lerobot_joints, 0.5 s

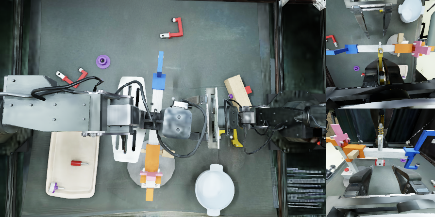R joints -4 -4 63 -6 -50 2, 6 -62 150, -3 98 -17, 100 3 2, 57. L joints 1 8 -8 -3 74 5, 2 23 220, -4 -25 -97, -100 7 2, 9. Camera -3 -2 699, 7 -5 -100, 0 -100 5
{"right_j1.pos": -4.2, "right_j2.pos": -3.6, "right_j3.pos": 63.1, "right_j4.pos": -6.1, "right_j5.pos": -50.4, "right_j6.pos": 1.9, "right_grip.pos": 83, "left_j1.pos": 1.4, "left_j2.pos": 7.7, "left_j3.pos": -8.2, "left_j4.pos": -2.9, "left_j5.pos": 74.1, "left_j6.pos": 4.8, "left_grip.pos": 14}

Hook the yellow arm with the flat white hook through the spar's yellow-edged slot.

{"right_j1.pos": -4.2, "right_j2.pos": -3.6, "right_j3.pos": 63.1, "right_j4.pos": -6.1, "right_j5.pos": -50.4, "right_j6.pos": 1.9, "right_grip.pos": 84, "left_j1.pos": 1.4, "left_j2.pos": 8.0, "left_j3.pos": -7.8, "left_j4.pos": -2.9, "left_j5.pos": 73.7, "left_j6.pos": 5.4, "left_grip.pos": 0}
